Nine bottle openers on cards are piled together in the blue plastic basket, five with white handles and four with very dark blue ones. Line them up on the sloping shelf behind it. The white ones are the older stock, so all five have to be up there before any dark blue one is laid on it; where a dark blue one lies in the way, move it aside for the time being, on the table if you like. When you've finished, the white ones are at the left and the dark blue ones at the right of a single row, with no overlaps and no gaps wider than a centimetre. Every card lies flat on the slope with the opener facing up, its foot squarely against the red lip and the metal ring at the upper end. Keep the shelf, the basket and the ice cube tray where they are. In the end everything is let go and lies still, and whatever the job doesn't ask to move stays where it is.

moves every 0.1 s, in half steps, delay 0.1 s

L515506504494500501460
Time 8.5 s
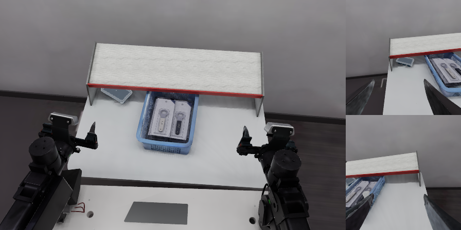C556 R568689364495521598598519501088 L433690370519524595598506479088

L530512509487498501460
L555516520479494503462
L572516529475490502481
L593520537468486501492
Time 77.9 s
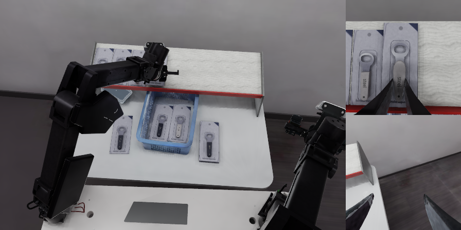C556 R612688366539552576588502453088 L488708435506575566600500491019

L499494503
L499494503
L499494503
L498496501
hold
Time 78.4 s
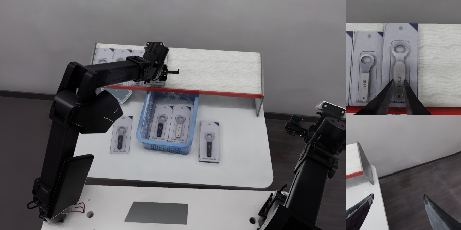C556 R612688366539552576588502453088 L488707435506575566600500491019

hold
hold
hold
L500512496
L501522493
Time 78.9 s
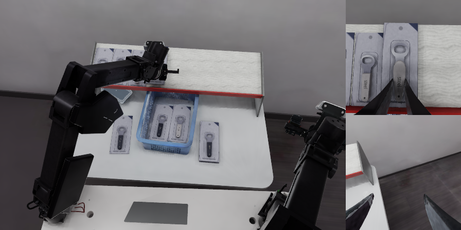C556 R612688366539552576588502453088 L488708435506574567600500492019

L503524492
L506522493
L505518496
L503516497499500498490
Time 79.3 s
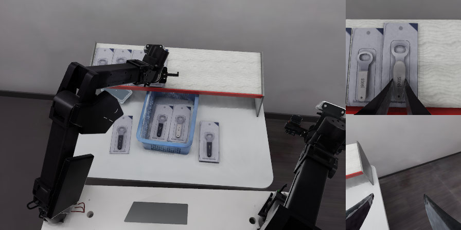C556 R612688366539552576588502453088 L488710434506574567600500491019

L501516493
L502516490
L503510492
L505504496
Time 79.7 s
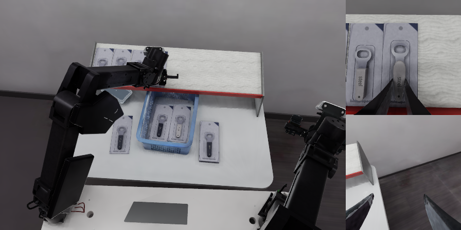C556 R612688366539552576588502453088 L488712433506574567600500492019

L503504497
L503504497
L504502498
L503504497
L503504497
L503502497
L501502497
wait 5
L502502499500500500517
L501504497498500501517
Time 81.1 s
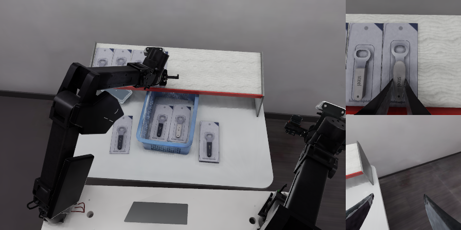C556 R612688366539552576588502453088 L488712433506574567600499492021

L502502499500500500514
hold
L496498506
L497498503
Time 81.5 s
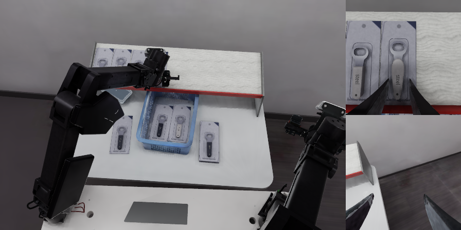C556 R612688366539552576588502453088 L489712433507574566600499491034

L497500503
L497486493
L497474484
L502470460496500502500
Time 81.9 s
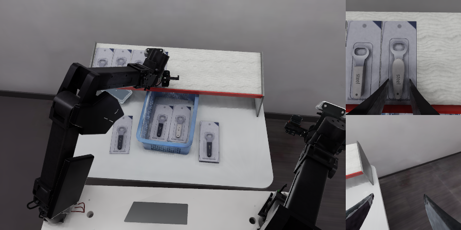C556 R612688366539552576588502453088 L488711432506574567600499492034

L512476438493502503500
L522504407485504505500
L527524389480504504500
L530546380478506505500
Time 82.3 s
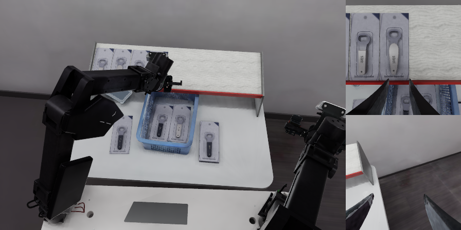C556 R612688366539552576588502453088 L493710416507579561599500489034

L532558379477506503500
L530560390479506503500
L528556400481504502500
L521542425486504502500
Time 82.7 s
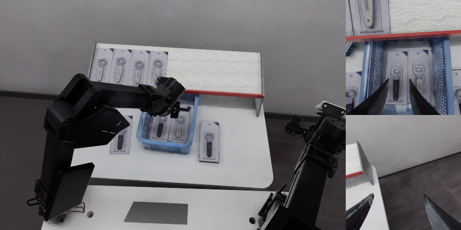C556 R612688366539552576588502453088 L499720395508586550599500484034

L515532445487502501500
L505520472492500501500
L498514486
L497510493
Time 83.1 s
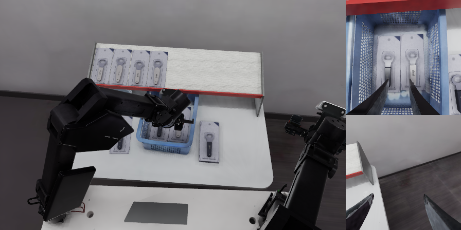C556 R612688366539552576588502453088 L501723389509588547599499484034

L497508493
L497508493
L497508493
L498508495
L498504496
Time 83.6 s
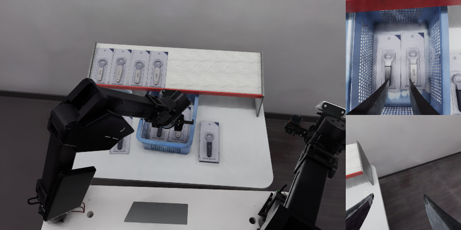C556 R612688366539552576588502453088 L501724389508589546599500484035

hold
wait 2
L516520502500500496496
L534540502500498489500
L541546504498498486500
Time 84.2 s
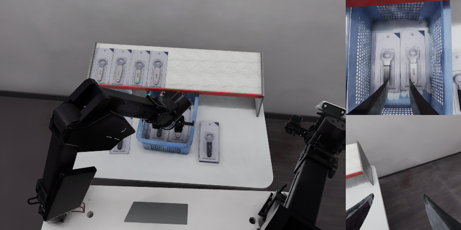C556 R612688366539552576588502453088 L502728388509589545599499484032

L540538506500498485500
L533528510501498488500
L526524508502498490500
L518514507503498492500
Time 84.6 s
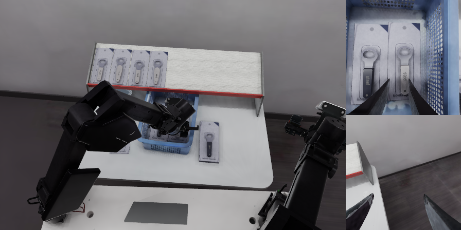C556 R612688366539552576588502453088 L508735388514589544599492485032

L513512505501498493500
L508504503
L504500505
hold
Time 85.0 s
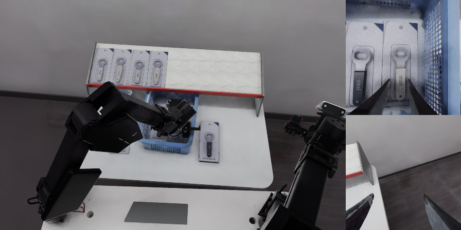C556 R612688366539552576588502453088 L509737389515588545598490486032

hold
L501500502500500500468
L501500502500500500468
L501500502500500500481
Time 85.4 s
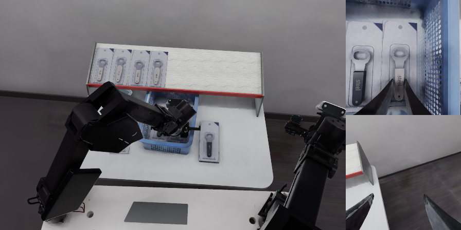C556 R612688366539552576588502453088 L509737389516588544598490486020

L501500502500500500481
L501500502500500500481
L497486497506500499490
L490474493511500500490
L483446486522498499490
L484420488531494497490
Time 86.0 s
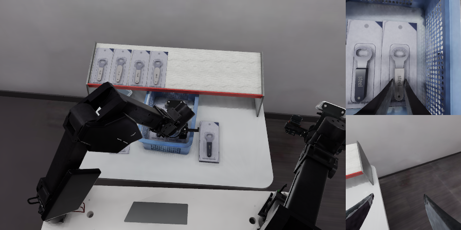C556 R612688366539552576588502453088 L507734386515587548598491485020

L489410494537492495490
L491412500537490495490
L491426519529492496490
L494434536521492497490
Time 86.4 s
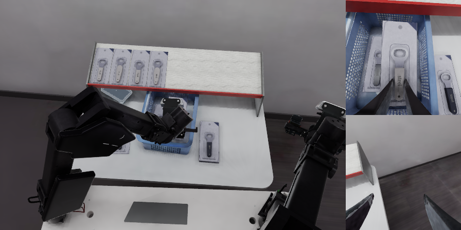C556 R612688366539552576588502453088 L505720385516575564599491486020

L498440569513494499490
L498440595509496500490
L499446616503498501490
L500458618495502504490
